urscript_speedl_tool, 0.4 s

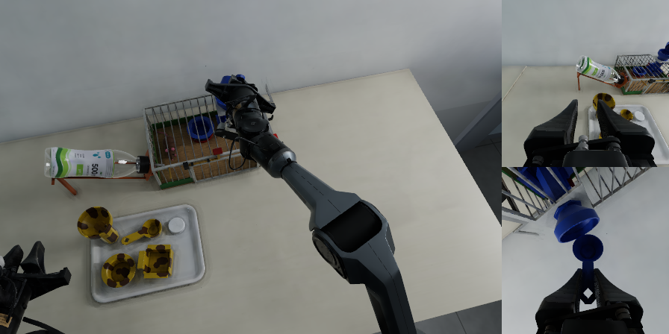R -34 650 572, -18 35 92, -87 -49 2, 18. L -379 605 159, -18 46 87, 98 2 19, 30. Camera 864, 0 88 47, 100 0 0

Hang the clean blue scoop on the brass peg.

speedl(in_tool([0.000, -0.007, -0.117, 0.16, 0.10, 0.13]), a=5) # right
rq_move(250) # right
speedl(in_tool([0.000, 0.000, 0.000, 0.00, 0.00, 0.00]), a=5) # left
rq_move(177) # left
